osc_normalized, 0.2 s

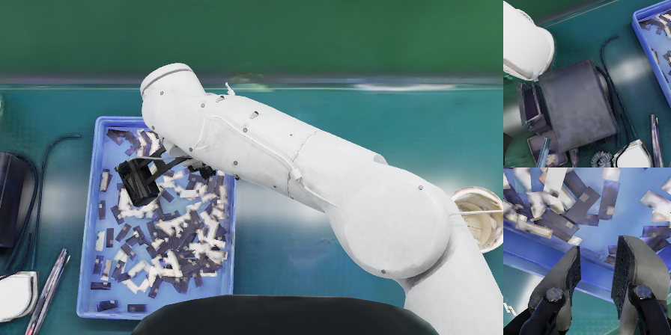R 438 87 59, 0 -1 -100, 88 47 -1, 24. L 354 449 293, 76 -31 -57, -37 -93 2, 120. Camera 181 0 984, 26 0 -97, 0 -100 0

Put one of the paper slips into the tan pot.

[-0.034, -0.260, 0.092, 0.001, 0.003, -0.003, 0.61, 0.000, 0.000, 0.000, 0.000, 0.000, 0.000, -1.00]
